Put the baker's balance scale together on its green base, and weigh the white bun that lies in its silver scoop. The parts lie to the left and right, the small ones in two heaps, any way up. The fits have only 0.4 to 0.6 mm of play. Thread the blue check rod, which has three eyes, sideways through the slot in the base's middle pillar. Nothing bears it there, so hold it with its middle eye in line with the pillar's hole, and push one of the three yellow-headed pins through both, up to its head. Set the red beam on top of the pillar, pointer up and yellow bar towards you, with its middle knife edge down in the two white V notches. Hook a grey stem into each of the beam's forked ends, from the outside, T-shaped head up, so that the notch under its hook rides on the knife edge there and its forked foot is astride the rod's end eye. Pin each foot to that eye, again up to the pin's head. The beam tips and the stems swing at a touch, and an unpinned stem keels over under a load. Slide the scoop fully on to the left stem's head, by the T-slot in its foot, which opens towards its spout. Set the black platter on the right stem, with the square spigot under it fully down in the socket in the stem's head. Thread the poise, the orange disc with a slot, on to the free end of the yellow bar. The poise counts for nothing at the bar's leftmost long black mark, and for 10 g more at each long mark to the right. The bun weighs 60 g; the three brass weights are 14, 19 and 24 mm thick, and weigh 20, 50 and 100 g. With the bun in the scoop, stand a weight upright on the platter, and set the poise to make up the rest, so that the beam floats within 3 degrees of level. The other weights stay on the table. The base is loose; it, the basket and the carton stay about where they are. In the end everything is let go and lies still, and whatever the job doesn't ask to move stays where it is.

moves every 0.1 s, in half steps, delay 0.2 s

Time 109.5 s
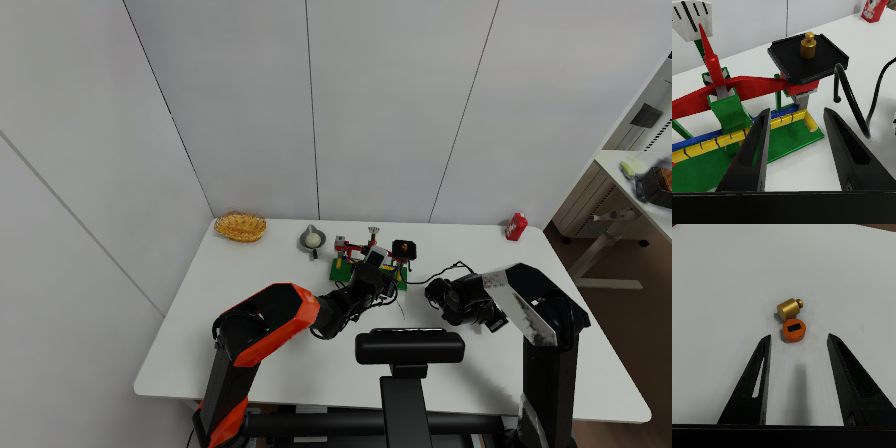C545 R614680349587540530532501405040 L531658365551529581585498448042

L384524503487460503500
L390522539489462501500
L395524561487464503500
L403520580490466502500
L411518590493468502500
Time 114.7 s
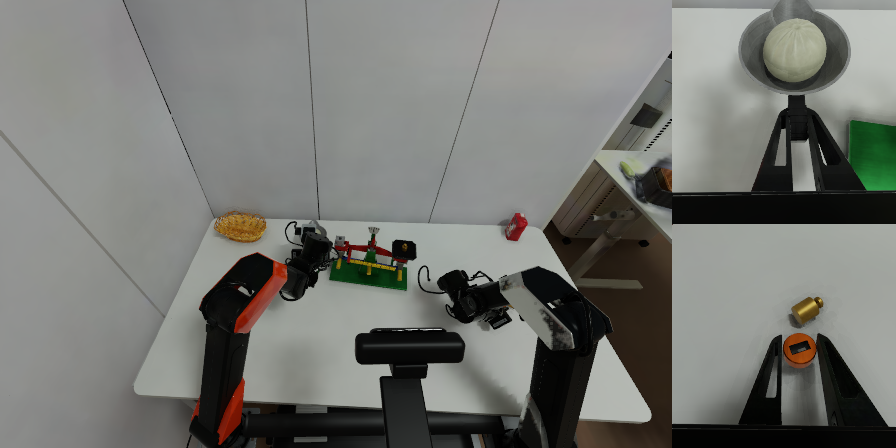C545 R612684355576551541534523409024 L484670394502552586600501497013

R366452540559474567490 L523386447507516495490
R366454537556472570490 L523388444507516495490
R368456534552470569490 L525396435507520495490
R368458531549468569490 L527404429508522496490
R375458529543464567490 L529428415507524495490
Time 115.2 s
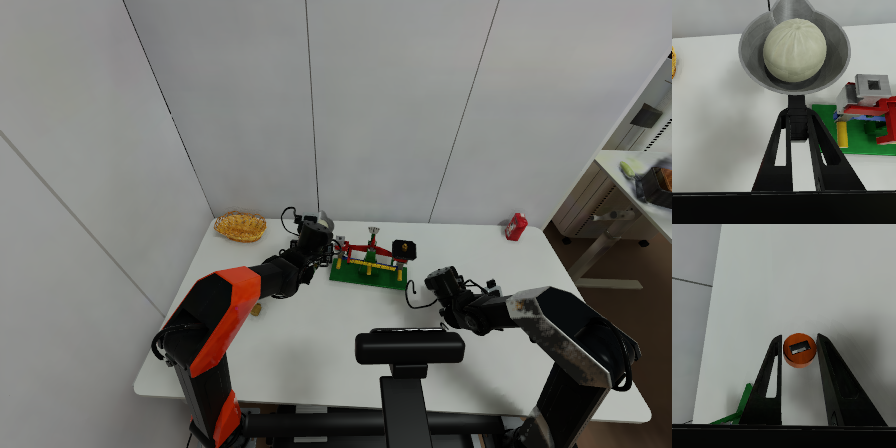C545 R579677366527556579518577439024 L489648381513552585599501484013

R380462526537462565490 L534448406505526497490
R405472520529470550490 L532486402505526497490
R424478517522476539490 L531516403503526497490
R446484512513488521490 L524544411501524498490
R465488510508498506490 L523558418501522498490
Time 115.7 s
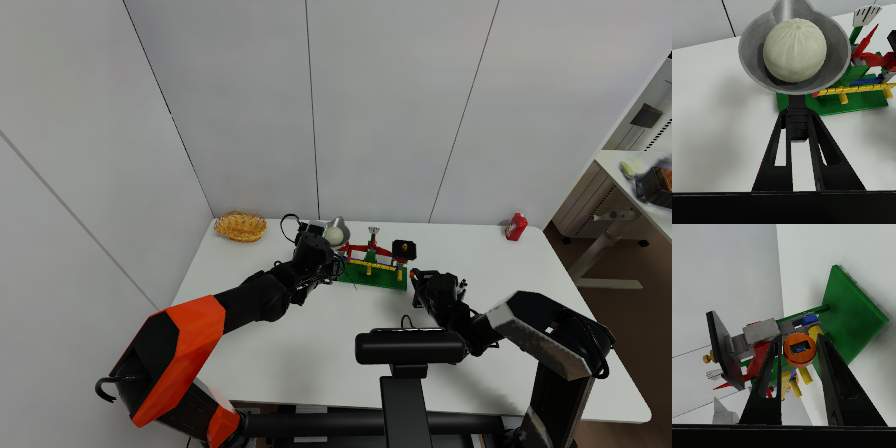C545 R549669372474530592486593465024 L497643358532550580593500462013

R481486508506502502490 L519558433503518497490
R493486505504504501490 L516554443501516498490
R500488503 L512538461501512498490
R502486501 L510526472501508498490
R503486503 L506510487
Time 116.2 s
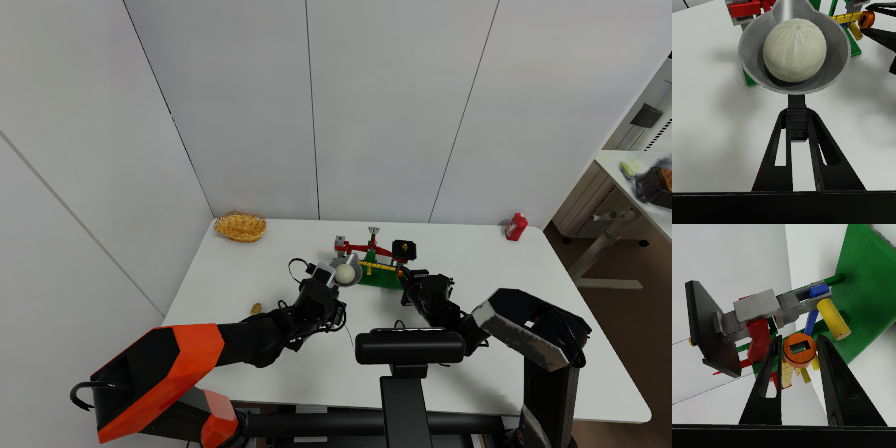C545 R545669373473528592485593467024 L500656345542550576587501451013

R503486503 L504500493
R502488501 L503496500
R500492500 L503494500
R500494500 L503494500
L503494500
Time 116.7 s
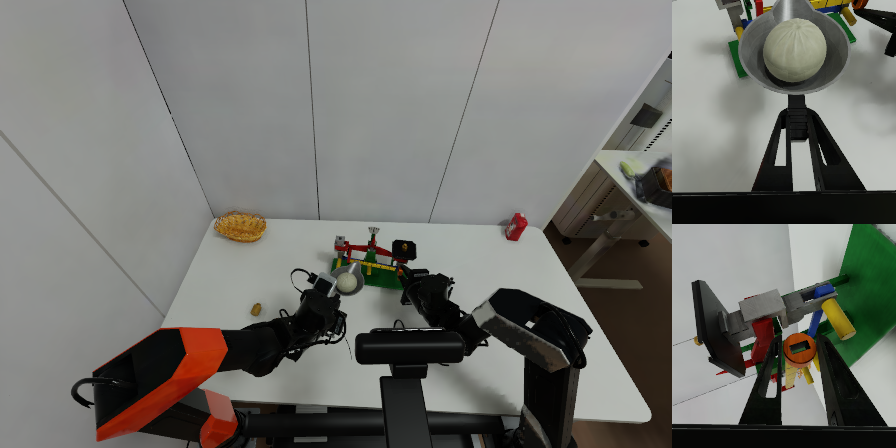C545 R546668373474528593485593468024 L501658343543550575587501450013

L503496500
L501496498
hold
hold
hold
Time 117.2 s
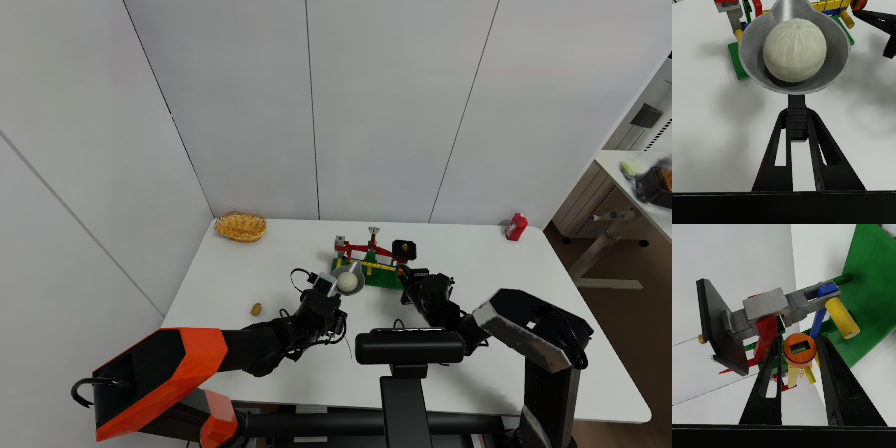C545 R546668373474527593484593468024 L501657343543549576587500450013

hold
R496496499
R491492498
R490494500
R492500501
R492502501
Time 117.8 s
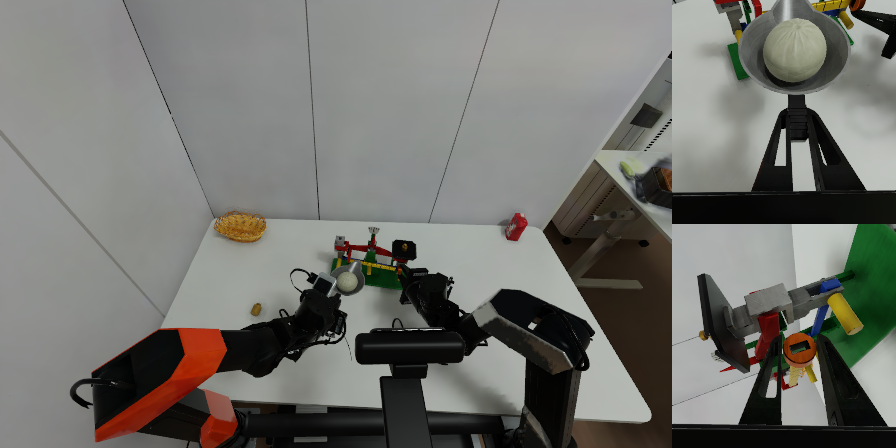C545 R544666373474527593484594468024 L501657343544549576587500450013

R492502501
R493506502
R493508502
R492506501
R490502500
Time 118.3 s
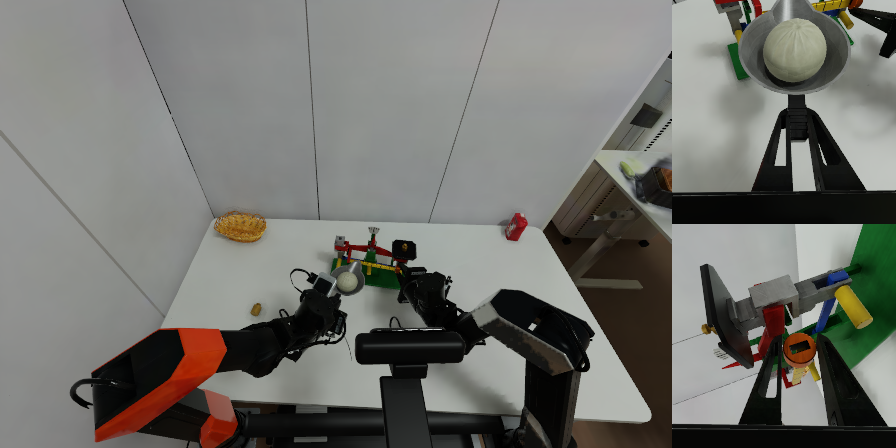C545 R544666373475527593484594469024 L501657343544549576587500450013

R486502501
R482504503502496501490
R500500500500500500490
R500500500
hold
